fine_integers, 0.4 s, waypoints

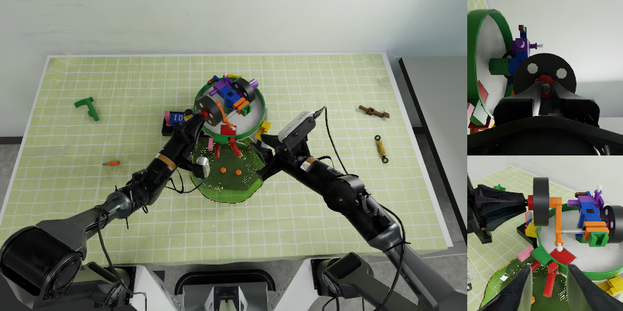R 284 -90 291, 67 59 -45, 66 -75 1, 26. L 378 56 241, 84 -55 -1, 1 -1 100, 12. Camera -3 1 868, 41 -4 -91, -4 -100 3
28421,-8990,29148,-22434,-8515,-13917,2593,37774,5629,24128,14384,7790,7699,1165

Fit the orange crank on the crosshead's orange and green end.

28433,-9007,29150,-22422,-8494,-13926,2709,38656,4699,24013,14380,7854,7728,0
